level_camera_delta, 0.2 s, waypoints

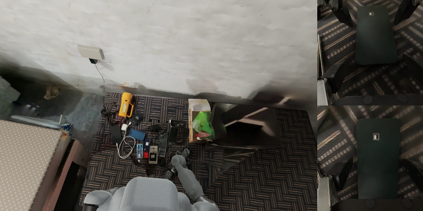R 238 1550 316, 28 92 28, 79 -5 -61, 84. L 197 1569 262, 52 59 61, 79 -7 -60, 86. Camera 1587, 2 90 44, 100 -2 0

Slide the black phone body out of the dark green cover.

R501502500500500500501 L500503501501501500499
